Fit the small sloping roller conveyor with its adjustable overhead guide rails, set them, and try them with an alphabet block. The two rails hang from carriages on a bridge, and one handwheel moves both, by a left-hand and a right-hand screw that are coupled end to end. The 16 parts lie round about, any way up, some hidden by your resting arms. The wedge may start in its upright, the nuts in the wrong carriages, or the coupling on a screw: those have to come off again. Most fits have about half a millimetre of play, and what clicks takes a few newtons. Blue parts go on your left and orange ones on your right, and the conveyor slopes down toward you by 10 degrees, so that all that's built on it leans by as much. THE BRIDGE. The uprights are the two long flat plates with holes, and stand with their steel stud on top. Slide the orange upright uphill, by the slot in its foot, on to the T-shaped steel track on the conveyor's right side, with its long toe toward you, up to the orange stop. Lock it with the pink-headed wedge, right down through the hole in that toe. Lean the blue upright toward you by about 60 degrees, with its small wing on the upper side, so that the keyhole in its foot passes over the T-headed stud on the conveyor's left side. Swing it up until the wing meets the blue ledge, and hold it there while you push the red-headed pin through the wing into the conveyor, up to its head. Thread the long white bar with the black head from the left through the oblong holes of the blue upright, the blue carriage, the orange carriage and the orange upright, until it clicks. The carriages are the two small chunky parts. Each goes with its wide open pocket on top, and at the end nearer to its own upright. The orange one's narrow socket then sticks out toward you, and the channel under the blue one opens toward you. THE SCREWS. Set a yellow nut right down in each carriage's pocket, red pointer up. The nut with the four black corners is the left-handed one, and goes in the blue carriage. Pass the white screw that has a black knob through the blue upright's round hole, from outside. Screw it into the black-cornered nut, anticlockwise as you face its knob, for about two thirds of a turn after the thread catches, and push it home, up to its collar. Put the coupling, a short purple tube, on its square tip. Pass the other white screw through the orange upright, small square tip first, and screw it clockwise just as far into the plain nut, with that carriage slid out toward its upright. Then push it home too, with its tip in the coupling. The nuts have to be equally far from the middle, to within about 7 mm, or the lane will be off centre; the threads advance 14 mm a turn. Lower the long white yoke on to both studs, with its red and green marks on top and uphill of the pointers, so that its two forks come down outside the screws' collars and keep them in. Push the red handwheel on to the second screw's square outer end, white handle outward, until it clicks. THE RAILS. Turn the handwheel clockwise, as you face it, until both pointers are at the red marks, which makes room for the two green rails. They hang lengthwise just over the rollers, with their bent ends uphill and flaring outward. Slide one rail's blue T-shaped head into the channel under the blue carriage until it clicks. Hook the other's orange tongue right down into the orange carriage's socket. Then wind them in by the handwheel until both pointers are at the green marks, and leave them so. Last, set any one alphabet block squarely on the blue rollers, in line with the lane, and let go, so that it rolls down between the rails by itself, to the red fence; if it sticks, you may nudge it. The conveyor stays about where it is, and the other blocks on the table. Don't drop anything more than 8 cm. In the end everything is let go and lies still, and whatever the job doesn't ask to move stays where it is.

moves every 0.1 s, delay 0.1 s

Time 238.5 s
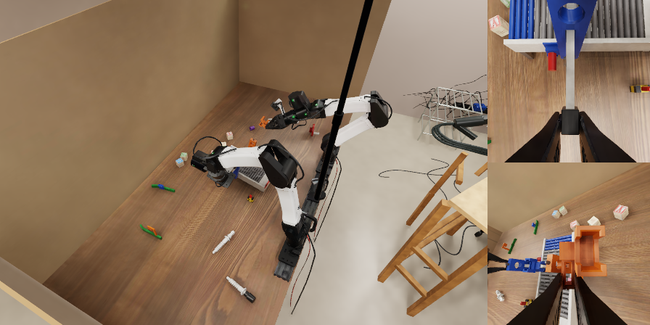C546 R521703510410544496524556579013 L479730454514586549584516448016

R469462475503516508490
R472466482505523507490
R477475485508525504490
R481486486509524501490
R489489496508520501490
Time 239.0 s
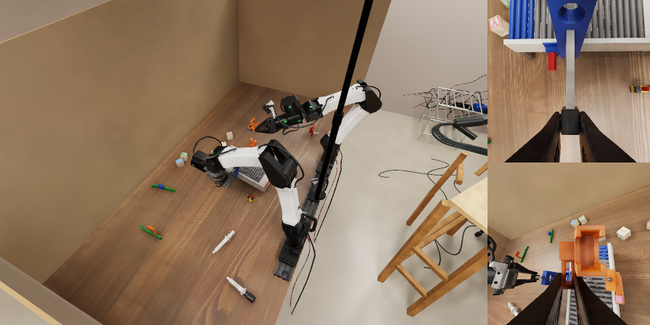C546 R510696494410542509531550580013 L479730454514586549584516448016

R492500496510517497490
R492508490512513493490
R493506490510509495490
R495512496510508492490
R497517500511507489490
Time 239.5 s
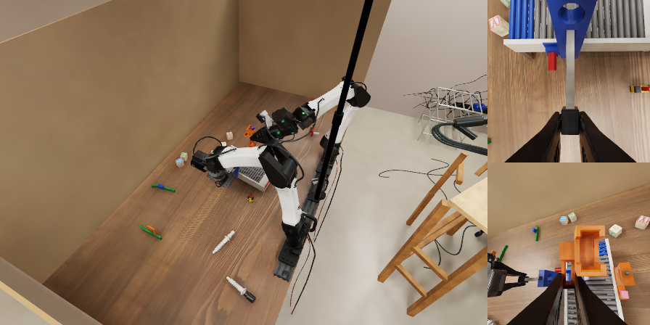C546 R507702489418551524545533583013 L479730454514586549584516448016

R496526500509503484490
R497532502506501482490
R499529506503500483490
R501527506501500484490
R501520508500500488490
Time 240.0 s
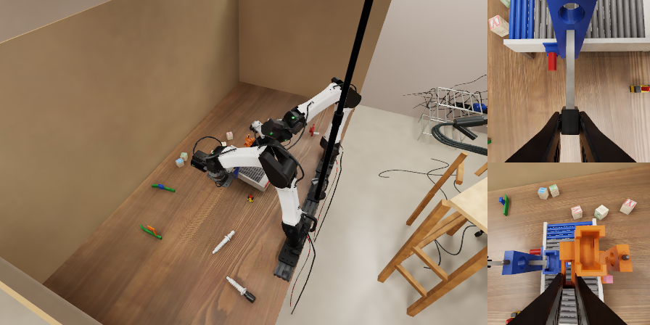C546 R508717489436570530551510585013 L479730454514586549584516448016

R500514506500500491490
R500507505500500495490
R499504505500501497490
R499503505501501497490
R499504506501501497490
